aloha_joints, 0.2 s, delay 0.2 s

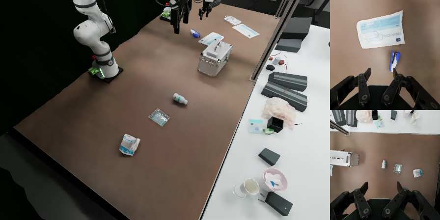R joints -2 2 3 -84 1 89 -3, 572 -516 513, 5 2 -100, 5 -100 -1, 87. L joints -8 -9 -16 -148 1 133 -2, 377 377 164, -8 8 -99, -38 -92 -5, 70. Camera 860 -1137 868, -29 50 -81, 86 51 1
[-0.145, -0.151, -0.288, -2.576, 0.023, 2.316, -0.043, 0.80, -0.040, 0.037, 0.051, -1.466, 0.024, 1.555, -0.046, 1.00]

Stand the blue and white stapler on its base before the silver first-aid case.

[-0.187, -0.030, -0.345, -2.710, 0.054, 2.547, -0.064, 0.81, -0.040, 0.037, 0.051, -1.466, 0.024, 1.555, -0.046, 1.00]
